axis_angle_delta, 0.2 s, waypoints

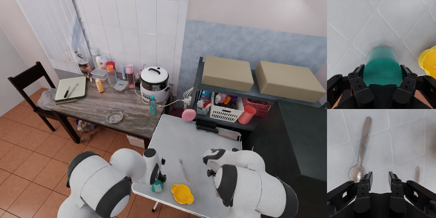R 400 -342 100, 0 19 -98, -34 92 17, 32. L 323 35 94, -9 -14 -99, -25 -96 15, 68. Camera -47 -11 1188, 69 4 -72, 10 -99 3

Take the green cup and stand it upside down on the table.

right position: -0.7 -3.6 -2.5; rotation: -0.61 0.08 -0.79 14.3
left position: 0.2 0.0 -0.6; rotation: -0.04 -0.99 0.10 0.3; gripper: 8.5
